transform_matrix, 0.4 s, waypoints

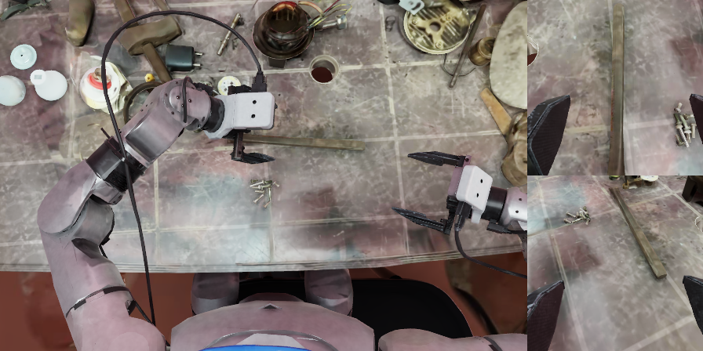R 213 -216 109, 30 85 -44, 94 -34 -1, 82. L 299 -3 98, -7 -74 -67, -100 8 1, 82. Camera 153 2 701, 12 1 -99, 0 -100 -1
right matrix: 0.159 0.940 0.301 0.213 0.405 -0.340 0.849 -0.216 0.900 -0.013 -0.435 0.109; gripper: 0.082
left matrix: -0.045 -0.997 -0.067 0.299 -0.670 0.080 -0.738 -0.003 0.741 0.012 -0.671 0.098; gripper: 0.082

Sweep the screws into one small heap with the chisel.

done
